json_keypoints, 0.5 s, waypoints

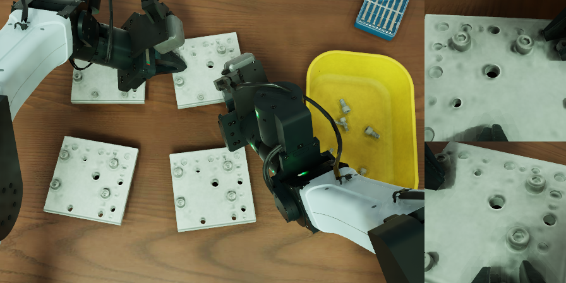R 435 -39 47, 72 40 -56, 47 -88 -2, 16. L 478 48 48, 6 -80 -60, -99 -13 7, 0. Camera 142 4 712, 30 -2 -95, 0 -100 2
{"right": {"points": [348.0, -86.8, 114.2, 426.5, -22.9, 47.4, 443.3, -54.4, 46.5]}, "left": {"points": [470.3, 143.2, 120.6, 467.8, 46.4, 49.0, 487.6, 48.9, 47.7]}}

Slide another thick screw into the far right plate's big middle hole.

{"right": {"points": [343.4, -87.0, 184.3, 428.3, -32.2, 117.3, 441.6, -65.0, 116.7]}, "left": {"points": [467.2, 144.3, 111.1, 464.1, 50.9, 35.2, 483.9, 53.8, 33.5]}}
